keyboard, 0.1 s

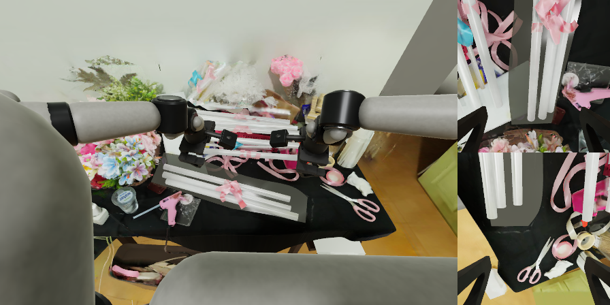R 214 437 394, 6 97 25, 23 -26 94, 89. L -85 442 437, 6 97 25, -22 26 -94, 89. Base. Camera 671, -1 71 70, 100 1 0

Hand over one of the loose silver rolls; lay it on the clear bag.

B 5 1 -0.1
